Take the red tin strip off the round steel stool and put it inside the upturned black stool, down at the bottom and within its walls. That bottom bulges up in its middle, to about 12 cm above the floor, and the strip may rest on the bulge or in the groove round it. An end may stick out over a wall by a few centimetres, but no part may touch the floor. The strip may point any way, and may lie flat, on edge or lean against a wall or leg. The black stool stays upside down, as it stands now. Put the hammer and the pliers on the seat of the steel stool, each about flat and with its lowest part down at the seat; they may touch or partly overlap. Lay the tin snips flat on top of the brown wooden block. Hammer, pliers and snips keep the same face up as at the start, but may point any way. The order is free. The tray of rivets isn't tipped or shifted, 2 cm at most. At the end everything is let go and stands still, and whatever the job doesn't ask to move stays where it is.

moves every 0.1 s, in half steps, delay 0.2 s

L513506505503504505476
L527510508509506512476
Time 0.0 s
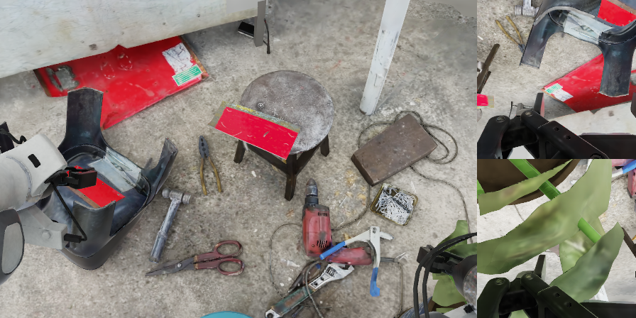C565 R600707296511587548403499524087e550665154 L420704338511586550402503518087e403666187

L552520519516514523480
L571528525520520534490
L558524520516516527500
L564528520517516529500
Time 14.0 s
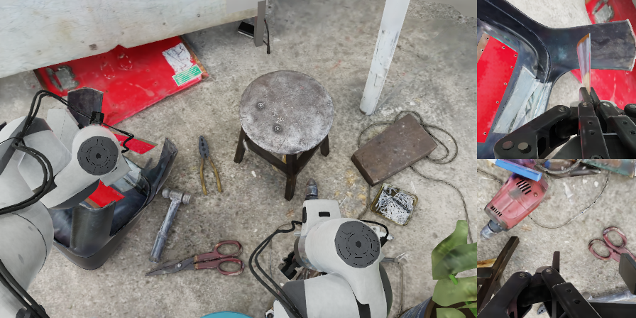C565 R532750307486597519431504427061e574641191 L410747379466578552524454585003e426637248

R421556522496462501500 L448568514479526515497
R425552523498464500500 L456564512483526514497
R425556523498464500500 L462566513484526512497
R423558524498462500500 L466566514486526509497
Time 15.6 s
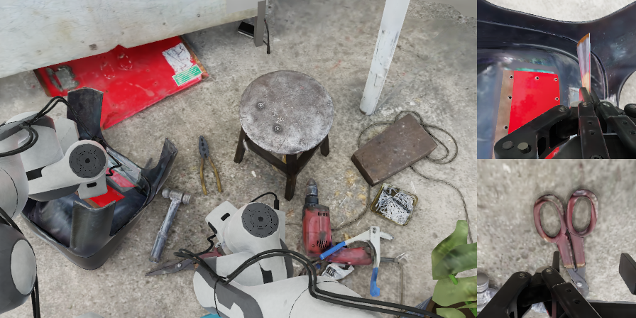C565 R493783310480598500496500400061e550642235 L397775377465584542552480583003e411641272

R456524516503482503500 L503502503
R460518515503484503500 L506502501
R464514514503486503500 L506502501
R470512513503488503500 L506500501
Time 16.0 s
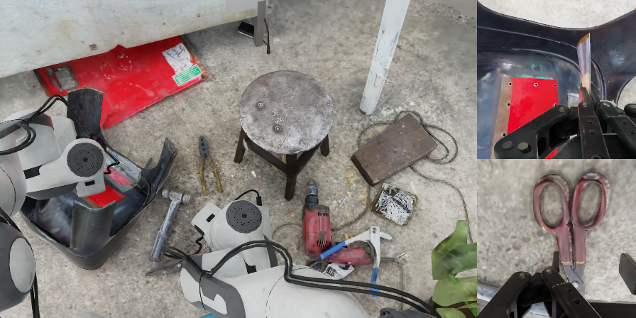C565 R487789311481598498506499400061e544645241 L396775378465584542551480583003e410641273

R472510513503490503500
R474510512501490504500
R474510512501492504500
R478506511501492504500
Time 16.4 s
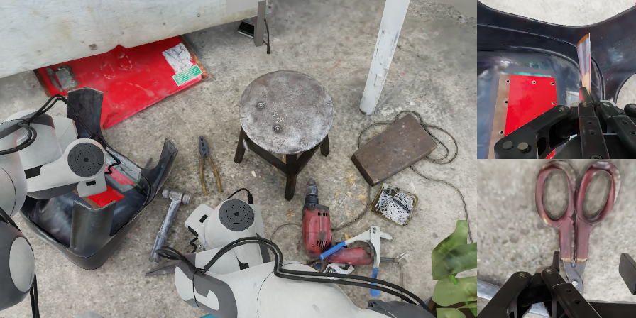C565 R484791311481598497512499401061e541647244 L396775378466584542552479583003e410641273

R482504510503494503500
R486498509
R490496509
R490494510
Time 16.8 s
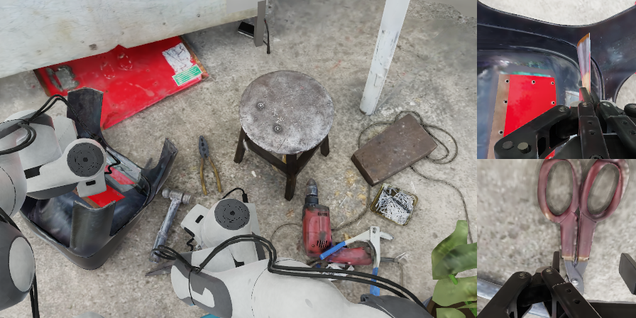C565 R482793311481598496515499401061e540648246 L396775378466584542552479583003e410641273

R492494510
R494496508
R495498505
hold
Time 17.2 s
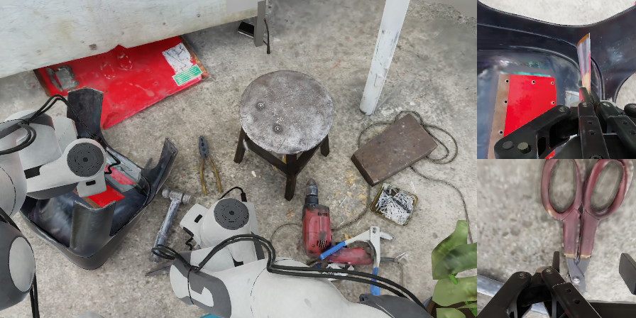C565 R481792312480598497516500401061e540648246 L396775378466584542552479583003e410641273

hold
hold
hold
hold
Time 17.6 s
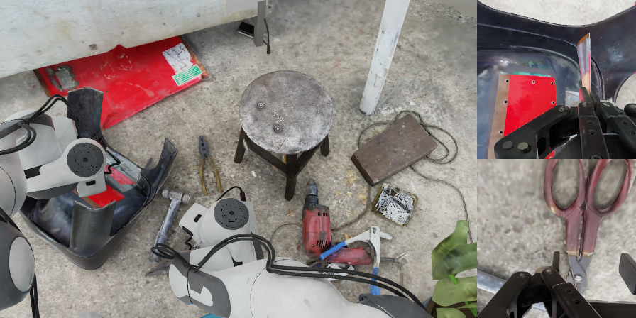C565 R480792312479598497516501401061e540648246 L396775378466584542552479583003e410641273

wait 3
R498512500 L500504500
R496524501 L500510500
R495540503 L500518500
R493548504 L500524502
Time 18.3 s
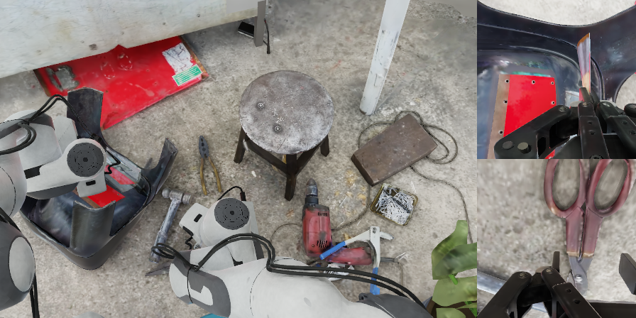C565 R480793313479598497516501401061e539649246 L396775378466584542552479583003e410641273

R493548504 L500528502
R493540506 L499526504
R493532506 L497522507
R493524504 L496520509
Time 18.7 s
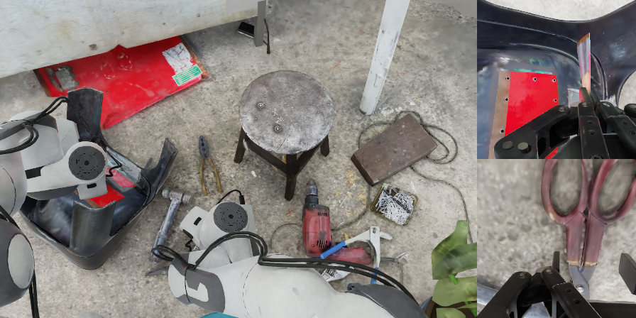C565 R480799312480598497516500401061e537651250 L397777378466584543553479582003e409642274

R493520504 L494516510
R494520501 L494516508
R494520501 L492516508
R496520501 L491516506
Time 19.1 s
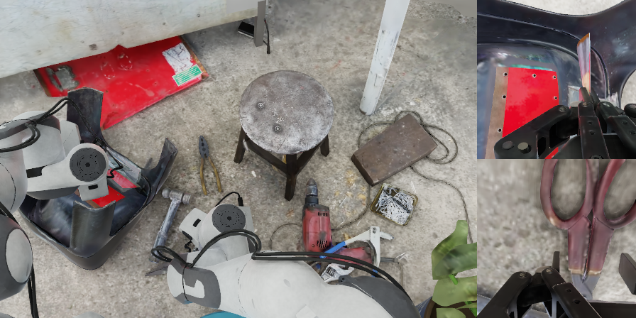C565 R479803313480598497516500401061e535654253 L398779378467584543553479582003e408642276

R497514503 L491514506
R498508502 L491510506
L489508507
L489506507
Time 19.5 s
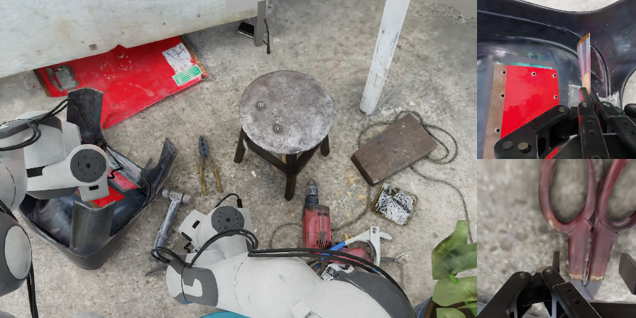C565 R478805313480598497516500401061e534655254 L398781378468584543553479582003e407643277

L489506507
L491506506
L495506503
L498504502
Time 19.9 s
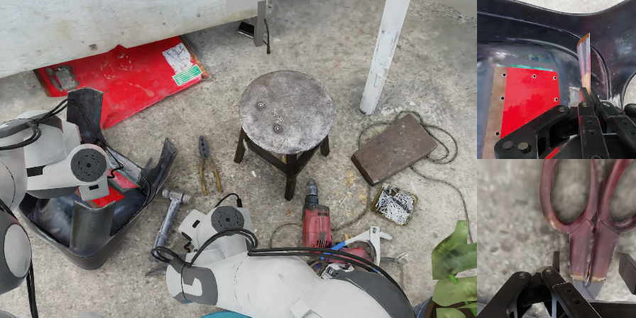C565 R478806313480598497516500401061e534656255 L397781378467584543552479583003e407643278

hold
hold
hold
hold
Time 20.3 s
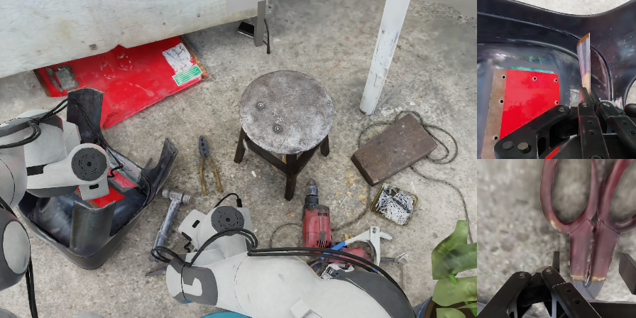C565 R478806313479598497516500401061e534656255 L396782379466584542552479583003e406644279

hold
hold
hold
hold
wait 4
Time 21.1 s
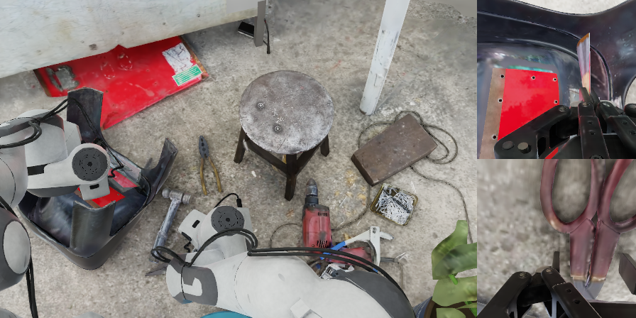C565 R478806313479598497516500401061e534656255 L397782379466584542552479583003e407644279

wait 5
R500500500498502500460 L500496498500502500521
R500498500498502500460 L500496498500502500521
R500498500498500500460 L500496498500502500518
R500498498498500500460 L502498498500502500509
R500498498498500500460
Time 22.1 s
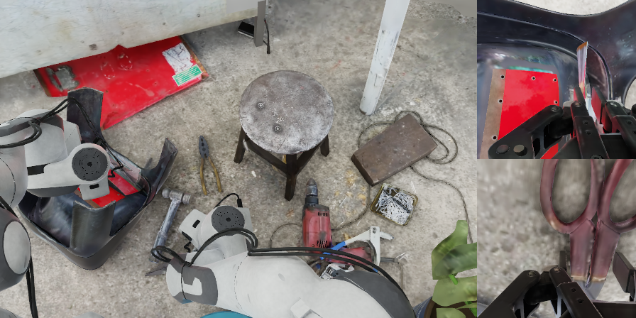C565 R478806313479598497516500401046e534656255 L396782379466584542552479583019e407644279

R500498498500500500460
R500498498500500500460 L501502496
L501502496
L501502496
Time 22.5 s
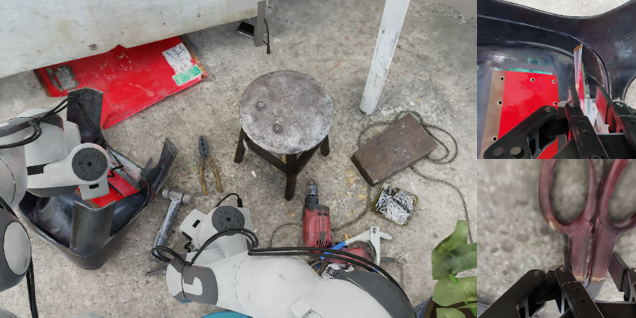C565 R478806313479598497516500401042e534656255 L396781379466584543552479583024e407644278

L501500496
L502500498
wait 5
R502492500 L503486495
R504484499 L508470490
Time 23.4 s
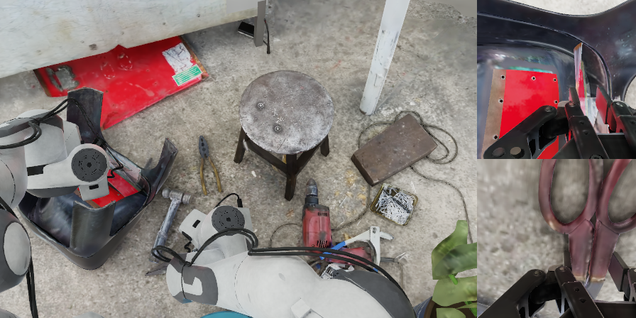C565 R478806313479598497516500401042e534656255 L397781379466584543552479583024e407643278

R514472499500496498490 L505442497500496498500
R526460498500494498490 L501418504501492496500
R531456499500492498490 L497418507501492496500
R561436498499484496490 L490410519501490496500
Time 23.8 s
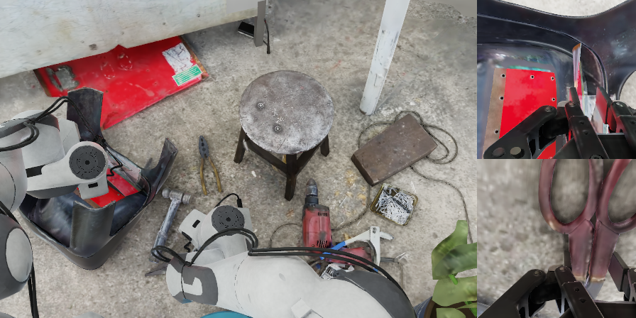C565 R478805313479598496516500401042e535655254 L398778379468585542551478583024e409642275

R590420498501478494490 L483410526498488492500
R621406507501476494490 L482402531495486489500
R639398517501478496490 L481398533493486487500
R634408523501482496490 L487404525491488490500
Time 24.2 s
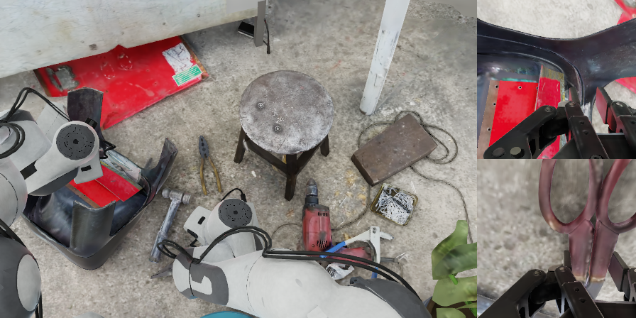C565 R485799313481598494523498403042e539651251 L397763383469585542546475585024e414639267

R621420526502488498490 L498410519489492488500
R604434523502490498490 L511418512487494489500
R573454516502492498490 L513444505488496491500
R570460521502494498490 L515444501487498489500
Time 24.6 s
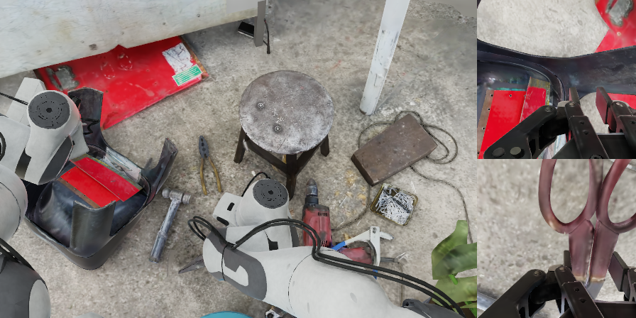C565 R503787317482598492530498405042e549645244 L393747387473588540539472588024e419638260

R574462526502494498490 L516444496486498483500
R584460536502494498490 L517434494483500481500
R571464533 L517446494486500485500
R574464538 L521442493488504482500
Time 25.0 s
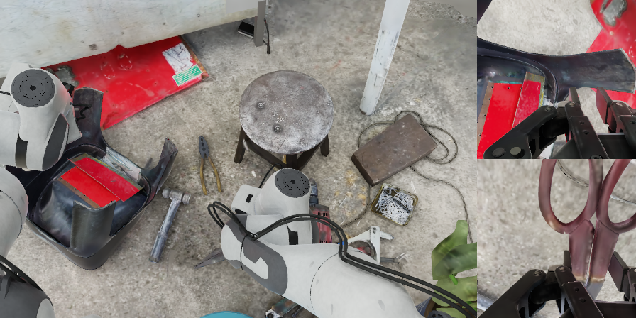C565 R513783320482598492532498405042e554643241 L394737388477590537535472589024e421637255

R574466545502494498490 L524440490487506478500
R581466551500494500490 L526432488486506474500
R568470546 L520446489487506480500
R573474549 L524444488489508480500
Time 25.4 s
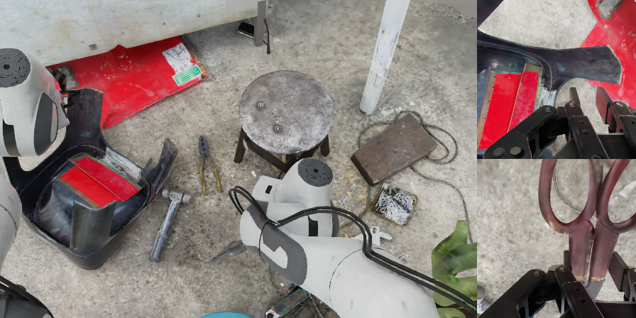C565 R523779325482598492534498406042e557642240 L395726387484592535534472590024e422637250

R576476553500494500490 L528442487488510476500
R583480557498494500490 L529434485488512474500e480498492
R569484552 L524448490491510477500e479498499
R573490557 L524448490491510477500
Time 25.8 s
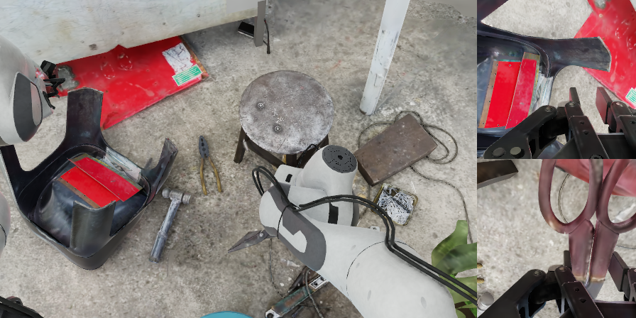C565 R533776330480598491535499406042e559642241 L397716385493594533534471589024e423637247

R575496561498494498490 L526452490491512477500
R583498565498494498490 L528446489490514476500
R571498558498494498490 L525458492491512479500
R573500561498494498490 L522476497493508485500
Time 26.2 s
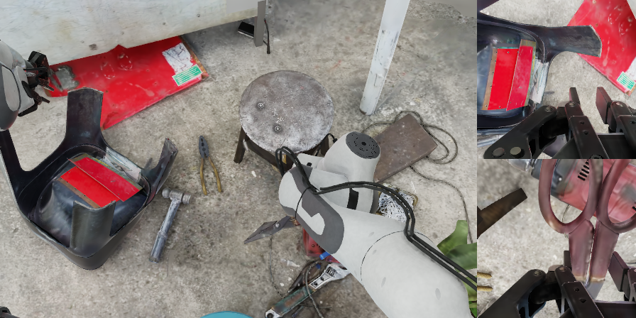C565 R543774336479597491536499407042e561643244 L398706383503594533535468588024e421637244

R576500563498494498490 L521496501491506490500
R583500569498494498490 L521508503490506492500
R571500560 L519512504490506494500
R574502563497496497490 L515512505492504494500
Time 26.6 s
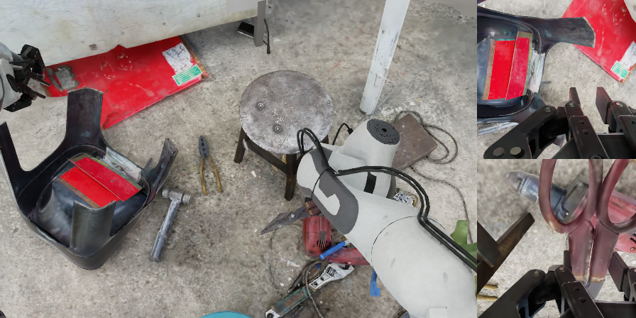C565 R553774342478597490538499408042e563645249 L399701382509594533535467587024e421637243

R574504565495494497490 L515510505492504494500
R582504572495494497490 L512510508493502495500
R572504562497494497490 L506508509495502497500
R576508565497494497490 L502506510
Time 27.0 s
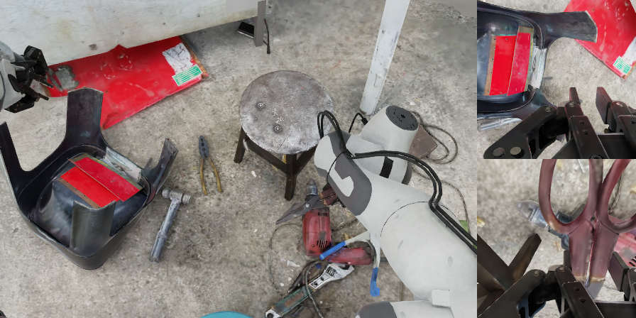C565 R562774349477597489539499408042e564648255 L400701381511595531536468588024e420637243

R579510566497494497490 L499504506
R584510573495492497490
R572508562497494495490
R576510565497494495490 L501496496
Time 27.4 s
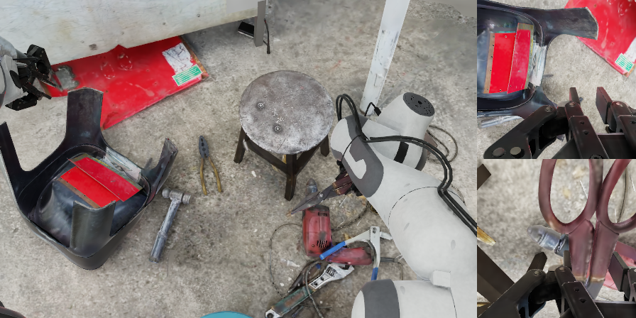C565 R571774356477597488541499409042e567652261 L401702382512595529536469588024e420637246

R579512566497494495490 L501496496
R586512571496492493490 L501498496
R575512561496494493490 L501498496
R578514562496494493490 L501498496
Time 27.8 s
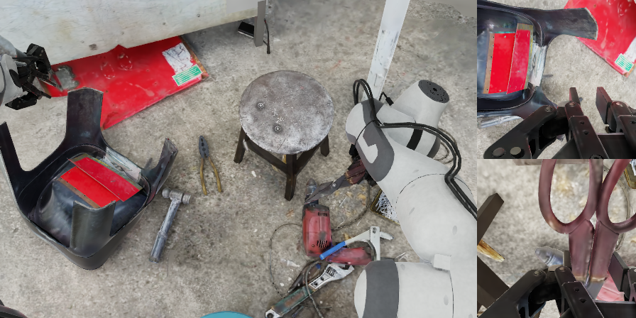C565 R580775364477596488543499410042e570658268 L401702383512595529536469588024e419637246

R580514564496494493490 L501498496
R588514570498492492490 L501498496
R575514561498494492490 L501500496
R578516562498494490490 L501500496
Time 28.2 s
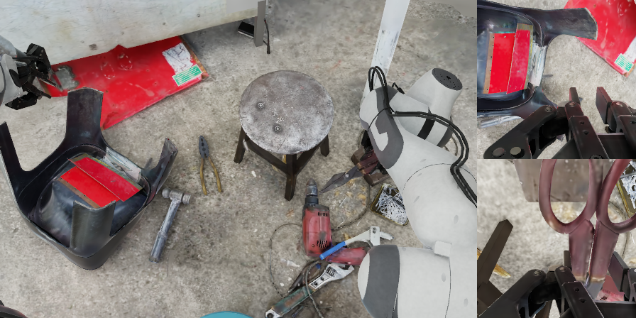C565 R590776371478597487544498410042e573664274 L401702383512595529536469588024e419637246

R580518564500494490490 L499502496
R588518570500494490490 L499502496
R573516557500494490490 L500504498
R577522558500494490490 L500504498
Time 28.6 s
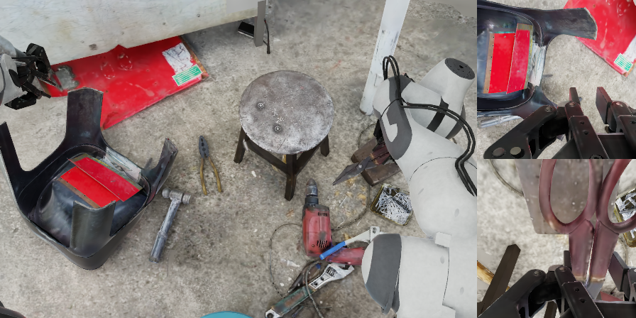C565 R599777379479597488546499411042e577672280 L401701382512595529536469588024e420637246

R573526559502494489490 L500504498
R573526559501494487490
R568526556502496489490
R551520544500496490490
